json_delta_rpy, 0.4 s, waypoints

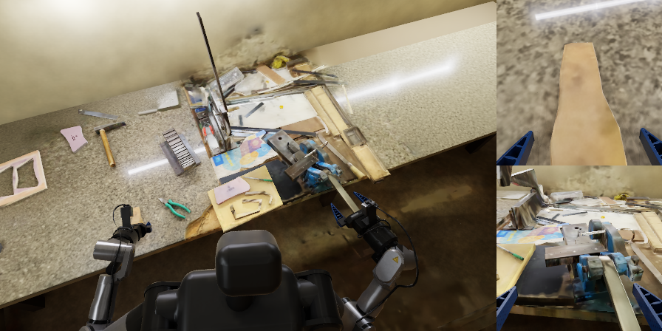R 345 -415 203, 89 37 -26, 38 -92 2, 101. L 376 428 19, 64 7 -76, 11 -99 0, 86. Camera -106 -23 1255, 52 -3 -86, -7 -100 -1

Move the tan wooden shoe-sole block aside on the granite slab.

{"left": {"position": {"x": 0.3, "y": 0.7, "z": -0.7}, "rotation": {"roll": 0.0, "pitch": 0.0, "yaw": 0.1}, "grip": 0.46}}
